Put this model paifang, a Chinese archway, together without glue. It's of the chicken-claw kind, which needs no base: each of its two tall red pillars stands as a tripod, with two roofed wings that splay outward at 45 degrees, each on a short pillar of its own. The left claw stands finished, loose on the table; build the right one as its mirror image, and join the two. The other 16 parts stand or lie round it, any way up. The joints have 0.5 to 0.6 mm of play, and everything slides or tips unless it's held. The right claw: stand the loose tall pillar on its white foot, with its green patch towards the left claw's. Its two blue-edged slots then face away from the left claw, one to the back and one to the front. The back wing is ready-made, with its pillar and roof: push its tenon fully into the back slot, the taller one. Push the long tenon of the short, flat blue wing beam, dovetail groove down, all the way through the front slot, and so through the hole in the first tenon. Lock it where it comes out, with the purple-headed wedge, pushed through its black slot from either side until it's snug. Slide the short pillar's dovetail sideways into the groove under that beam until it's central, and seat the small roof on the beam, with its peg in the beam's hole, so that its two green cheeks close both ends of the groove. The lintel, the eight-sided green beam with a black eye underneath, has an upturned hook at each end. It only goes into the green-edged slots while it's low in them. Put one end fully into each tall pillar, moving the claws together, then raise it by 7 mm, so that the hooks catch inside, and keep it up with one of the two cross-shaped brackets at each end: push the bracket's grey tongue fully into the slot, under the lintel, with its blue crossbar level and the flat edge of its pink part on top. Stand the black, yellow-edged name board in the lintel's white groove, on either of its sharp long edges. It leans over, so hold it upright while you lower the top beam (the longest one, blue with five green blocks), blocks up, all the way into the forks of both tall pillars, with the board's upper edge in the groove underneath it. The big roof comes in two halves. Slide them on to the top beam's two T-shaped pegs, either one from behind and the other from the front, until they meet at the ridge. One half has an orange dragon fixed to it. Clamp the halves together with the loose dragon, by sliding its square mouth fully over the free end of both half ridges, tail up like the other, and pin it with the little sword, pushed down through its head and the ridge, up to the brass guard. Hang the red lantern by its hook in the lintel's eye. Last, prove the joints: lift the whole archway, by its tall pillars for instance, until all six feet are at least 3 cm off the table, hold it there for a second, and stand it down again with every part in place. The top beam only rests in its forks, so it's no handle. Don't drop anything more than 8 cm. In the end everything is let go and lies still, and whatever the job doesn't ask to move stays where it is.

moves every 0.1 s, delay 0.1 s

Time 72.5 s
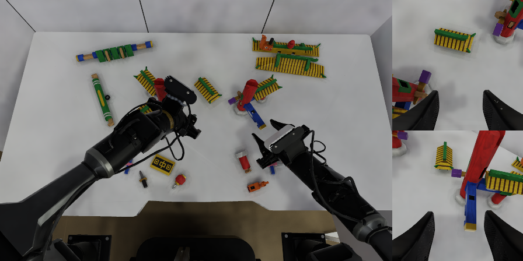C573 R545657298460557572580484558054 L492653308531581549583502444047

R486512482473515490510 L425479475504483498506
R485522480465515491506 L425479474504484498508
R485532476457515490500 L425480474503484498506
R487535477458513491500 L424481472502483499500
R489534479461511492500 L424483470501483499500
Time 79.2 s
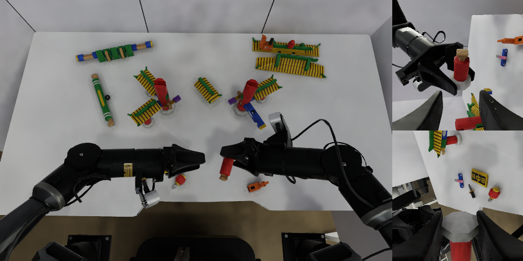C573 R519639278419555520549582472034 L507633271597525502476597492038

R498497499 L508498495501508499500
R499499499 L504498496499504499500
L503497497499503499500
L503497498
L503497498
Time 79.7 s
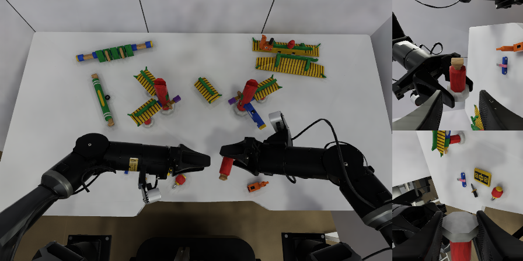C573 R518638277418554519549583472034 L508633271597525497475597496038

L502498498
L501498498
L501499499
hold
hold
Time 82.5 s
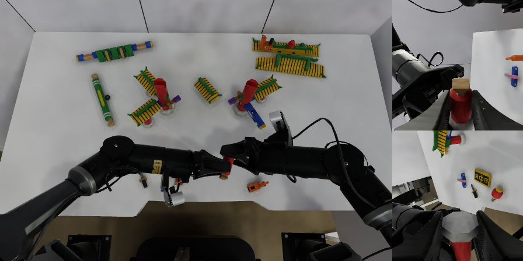C573 R519638278418554520549583473034 L519635268597523493477597496021

hold
R500501499500501500515
R500501499499501500515
R500501499499501500512
L500499496
L500499495
L500499495
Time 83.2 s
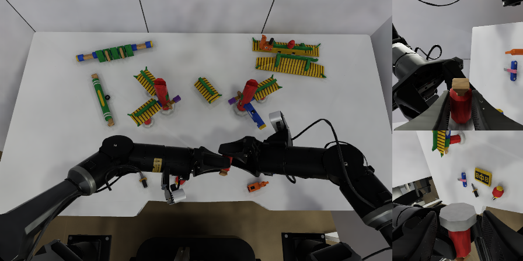C573 R518638277418554519548583471047 L519636271597523497477597495021

L500499495
R508494499502499500500 L500500495
R516488496 L500500496
R522485494 L500501497
R524484492 L500501498
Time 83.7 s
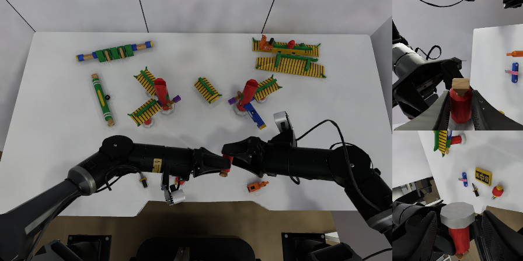C573 R521636277418553520547583471047 L519635270597522496477597495021

R519493508504498488500 L505507504494497499490
R515502523507499478500 L510512509488493496490
R514510538511501469500 L515520518479487493490
R515518547512502464500 L519524525473482491490
R517520552512503462500 L522529532467477489490
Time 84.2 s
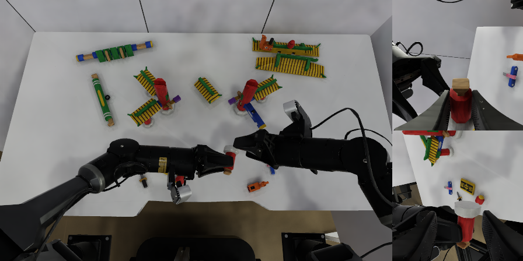C573 R527634282431569524566572481047 L522640273598518501482596478021

R518519553513503462500 L524531535463474487490
R518518553513503462500 L524532537461473486490
R518516553514503462500 L523532538460472486490
R517514550514503464500 L524532538460473486490
R517512545513503467500 L525530539460472485490
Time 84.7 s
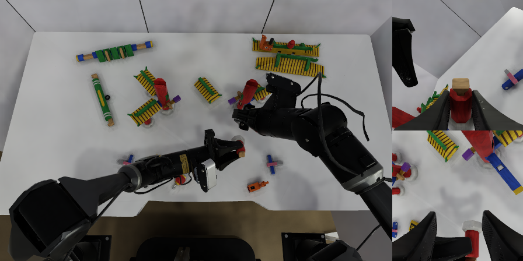C573 R533642302474589538594532490047 L532656286595511529513571431022

R515510536510503473500 L525529540461472485490
R512507529507502479500 L524531539460472486490
R508504519505502487500 L522531535463475488490
R506501511503502493500 L519529530466478489490
R504500506502502497500 L515522523473483491490
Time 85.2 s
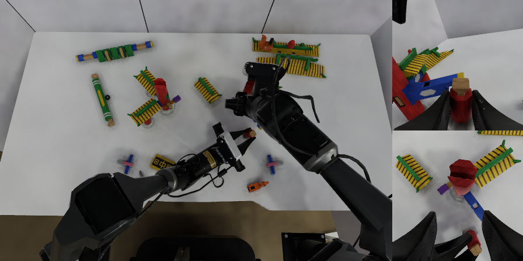C573 R537646313502587549600503492047 L543671302579519558555518419022

R503500505 L512517517479487493490
R502500505 L510509513488493496490
R502500504 L510503510494497498490
R502500503 L507499506
R501500502 L505498504
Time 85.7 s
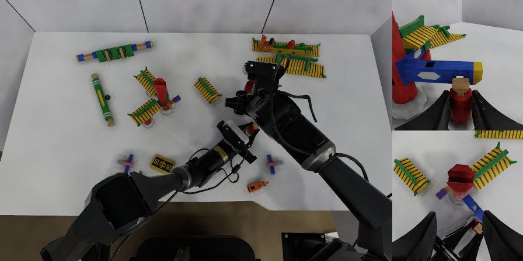C573 R537646314503587550600502491047 L546676307574525563565500424022

L503498502
L502497502
L502497502
L502497502
L502497502
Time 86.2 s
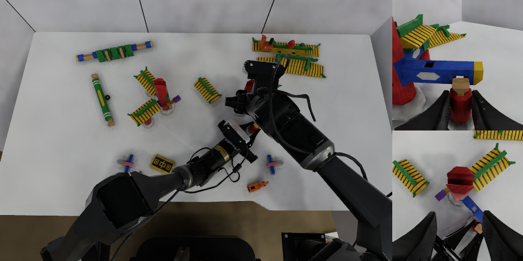C573 R537646315504587550600501490047 L546676307574526563565500424022

L501498501
hold
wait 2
R501509506500505499500 L500498500500502500490
R501518513500510499500 L500498500500503499490
R502522515499509499500 L499498500500504499490
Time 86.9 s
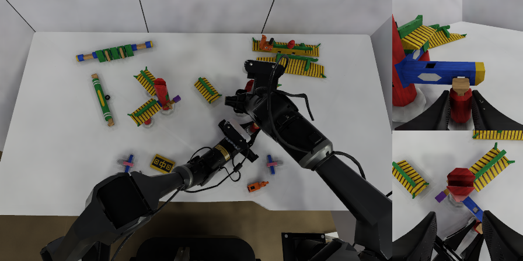C573 R537647316506587550599501487047 L547675307574526562565499424022

R504522513499505500500 L498497499500505499490
R503519512 L497496499501505499490
R503517513 L497496498500505499490
R503520513 L497496498501504499490
R504522512 L497496498
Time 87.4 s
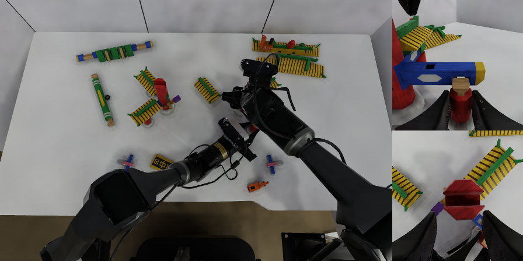C573 R538656321509587548598500482047 L547675307577525558560498420022

R504518509 L497496499
R503514507 L497496499
R502509504 L497496499
R502506503 L498497499
R502504501 L499498500
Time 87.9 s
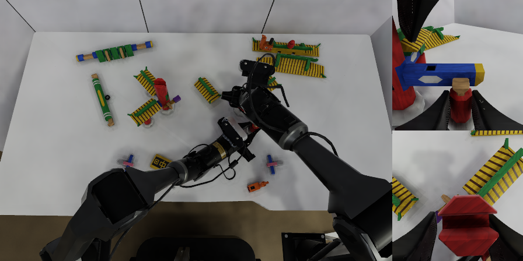C573 R538661324509587548598500482047 L546675307578525557559498419022

R503503501
R502503501501500500460
R502503500501500500460
R502502500500500500468
R501502500500500500471
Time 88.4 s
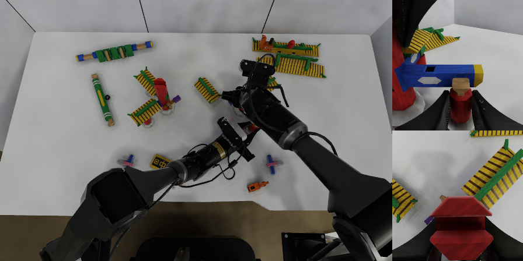C573 R538661324509587549598500482030 L546674307579524557559498419022

R501501500500500500471
R501502499500500500471
hold
hold
hold
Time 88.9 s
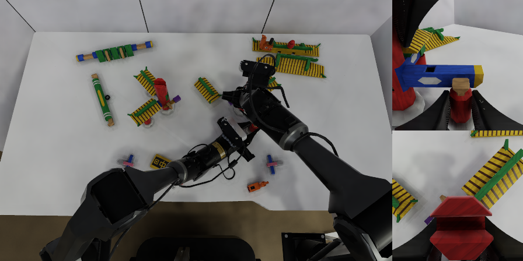C573 R539661324509586549598500482030 L546674307579524557559498419022

hold
R501498500
R501496500
R500494500
R501491500
R501492500
R500492500
R500492500
R499492501
R499492501
